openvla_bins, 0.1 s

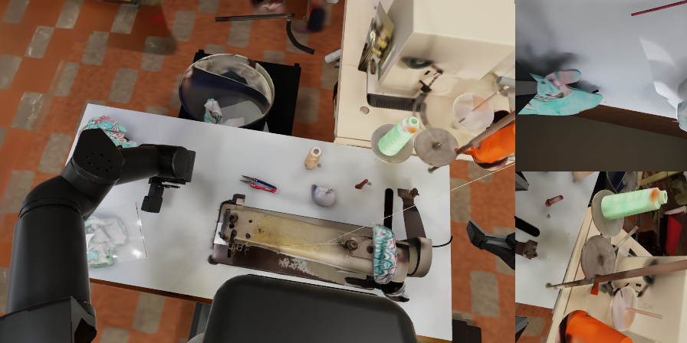R 503 94 683, -19 -57 80, 98 -20 9, 107. L -409 -22 941, -90 -7 43, -41 -17 -90, 0. Camera 944, 0 -30 -95

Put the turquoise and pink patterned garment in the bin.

128 128 128 128 128 128 255 129 127 126 125 136 126 0
